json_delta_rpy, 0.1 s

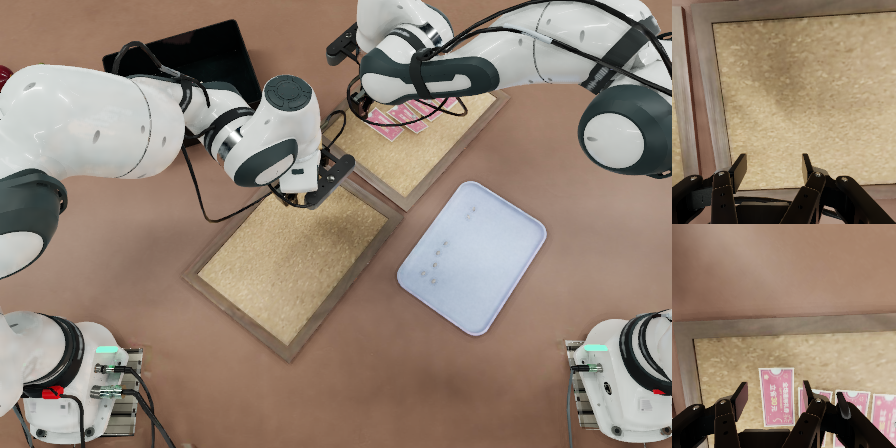R 551 -61 51, 0 0 -100, 73 -69 0, 65. L 339 92 65, 0 0 -100, -75 66 0, 65. Camera -91 12 1038, 34 1 -94, 0 -100 -1

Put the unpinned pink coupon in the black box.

{"right": {"position": {"x": -0.5, "y": 0.1, "z": -7.1}, "grip": 0.72}, "left": {"grip": 0.73}}
